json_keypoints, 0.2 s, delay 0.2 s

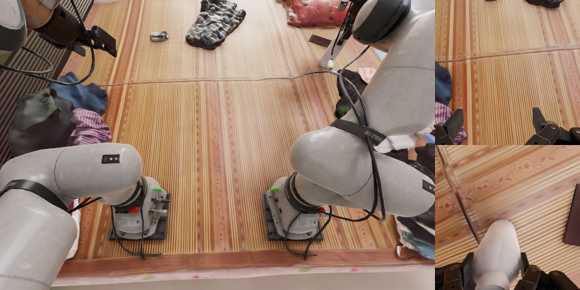R 713 -604 182, 0 -2 -100, 93 -38 0, 63. L 345 335 380, 45 -1 -89, -4 -100 0, 89. Camera -96 -6 712, 41 0 -91, 0 -100 0
{"right": {"points": [713.7, -601.8, 302.2, 675.1, -588.5, 182.1, 751.6, -619.5, 182.4]}, "left": {"points": [290.9, 336.4, 486.9, 343.0, 280.4, 379.7, 347.3, 389.1, 380.1]}}

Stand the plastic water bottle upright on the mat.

{"right": {"points": [741.0, -599.8, 343.6, 755.7, -606.3, 222.9, 793.0, -621.1, 235.5]}, "left": {"points": [290.8, 336.4, 486.9, 343.0, 280.4, 379.7, 347.2, 389.1, 380.1]}}
